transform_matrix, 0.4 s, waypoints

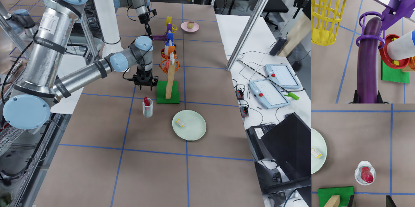R 320 -514 261, 0 0 -100, -100 1 0, 60. L 307 0 257, 39 -34 -86, 16 -89 43, 32. Camera 406 -1129 996, -2 57 -82, 100 7 2
right matrix: -0.013 -1.000 0.001 0.320 -1.000 0.013 0.001 -0.514 -0.001 -0.001 -1.000 0.261; gripper: 0.060
left matrix: 0.908 0.158 0.388 0.307 0.301 -0.890 -0.342 0.000 0.291 0.427 -0.856 0.257; gripper: 0.032

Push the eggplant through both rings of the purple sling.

left matrix: 0.909 0.159 0.385 0.370 0.296 -0.898 -0.326 0.001 0.294 0.410 -0.863 0.258; gripper: 0.000
